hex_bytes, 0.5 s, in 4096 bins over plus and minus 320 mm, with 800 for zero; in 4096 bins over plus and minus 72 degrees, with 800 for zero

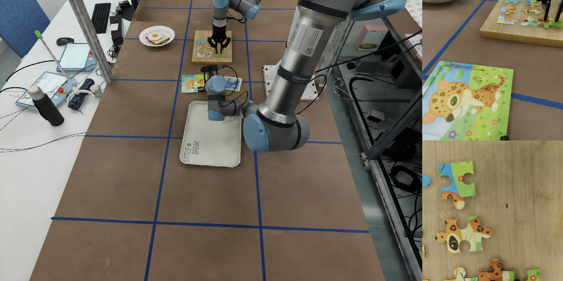R 35 945 1345, 0 100 1, 100 0 -6, 23. L -29 965 1041, -16 72 68, 98 1 22, 0. Camera 984, -1 81 59, 100 1 0

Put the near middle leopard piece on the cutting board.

8028007AC800800800BB5800800800800800800FFF
